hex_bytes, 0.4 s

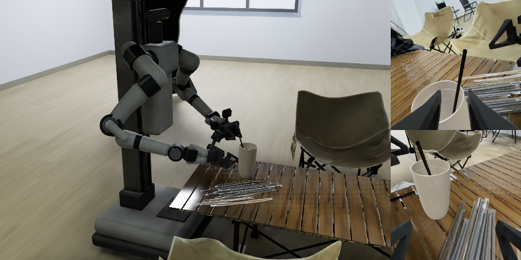R 144 716 1635, 79 25 57, 59 -1 -81, 89. L 196 689 1796, 36 8 -93, -92 21 -34, 30. Base. Camera 875, 0 34 94, 100 0 0

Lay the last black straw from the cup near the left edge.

80080080080080080002383985286C7E18B78E0AA6800800800
